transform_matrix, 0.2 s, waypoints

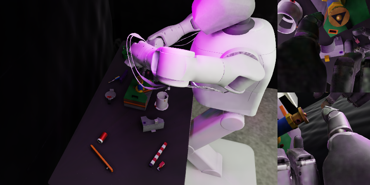R 417 -77 163, -31 94 16, -38 -28 88, 52, tips -55 -62 202, -52 -125 202, -28 -77 98, -6 -78 91, 12 -85 82. L 417 14 211, 26 4 -96, 17 -99 0, 53, tips -53 66 198, -51 129 199, -26 79 99, -6 81 93, 13 87 83. Camera 227 890 994, 16 -67 -72, -97 -22 0
right matrix: -0.869 -0.384 -0.313 0.417 -0.213 -0.281 0.936 -0.077 -0.447 0.880 0.162 0.163; gripper: 0.052; thumb: -0.055 -0.062 0.202; index: -0.052 -0.125 0.202; middle: -0.028 -0.077 0.098; ring: -0.006 -0.078 0.091; little: 0.012 -0.085 0.082
left matrix: 0.950 0.172 0.259 0.417 0.167 -0.985 0.044 0.014 0.263 0.001 -0.965 0.211; gripper: 0.053; thumb: -0.053 0.066 0.198; index: -0.051 0.129 0.199; middle: -0.026 0.079 0.099; ring: -0.006 0.081 0.093; little: 0.013 0.087 0.083

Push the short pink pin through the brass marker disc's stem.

right matrix: -0.869 -0.384 -0.312 0.416 -0.213 -0.280 0.936 -0.077 -0.447 0.880 0.162 0.163; gripper: 0.055; thumb: -0.055 -0.063 0.202; index: -0.052 -0.124 0.202
left matrix: 0.950 0.172 0.260 0.416 0.167 -0.985 0.042 0.015 0.264 0.004 -0.965 0.226; gripper: 0.055; thumb: -0.053 0.067 0.198; index: -0.051 0.128 0.199
